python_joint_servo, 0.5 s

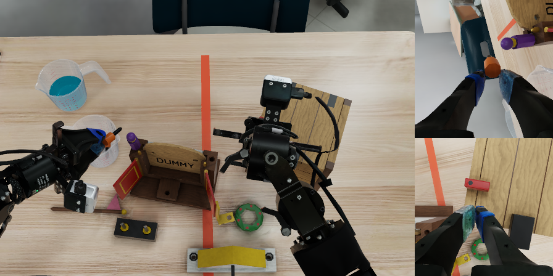R joints 15 10 -29 105 -3 -40 -84, 332 -100 184, 57 -10 -82, -18 -98 0, 0. L joints -19 -71 56 88 30 15 -25, 313 178 198, 64 -67 -38, -30 23 -93, 15. Camera 1 2 865, 43 0 -90, 0 -100 0
right.servo_j([0.268, 0.169, -0.498, 1.834, -0.057, -0.694, -1.466])
right.gripper.move(0.000)
left.servo_j([-0.333, -1.241, 0.984, 1.537, 0.519, 0.270, -0.432])
left.gripper.move(0.015)

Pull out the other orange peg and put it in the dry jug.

left.servo_j([-0.526, -1.033, 0.995, 1.085, 0.616, 0.209, -0.725])
left.gripper.move(0.009)
